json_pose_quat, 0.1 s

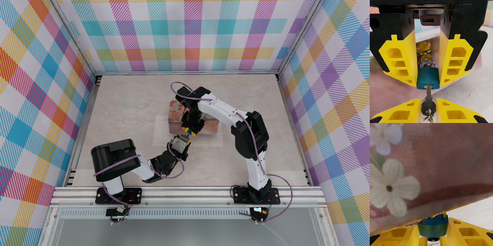R 272 -16 120, -11 14 -98, -50 -86 -7, 24. L 236 4 113, 86 -49 -16, -51 -86 -8, 13. Camera -167 -3 959, 50 1 -87, 0 -100 -1
{"right": {"position": [0.272, -0.016, 0.120], "rotation": [0.054, -0.962, 0.258, 0.071], "gripper": 0.024}, "left": {"position": [0.236, 0.004, 0.113], "rotation": [0.139, 0.728, -0.226, 0.632], "gripper": 0.013}}

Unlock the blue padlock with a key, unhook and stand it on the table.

{"right": {"position": [0.272, -0.016, 0.119], "gripper": 0.013}, "left": {"position": [0.239, 0.004, 0.114], "rotation": [0.142, 0.729, -0.224, 0.632], "gripper": 0.000}}
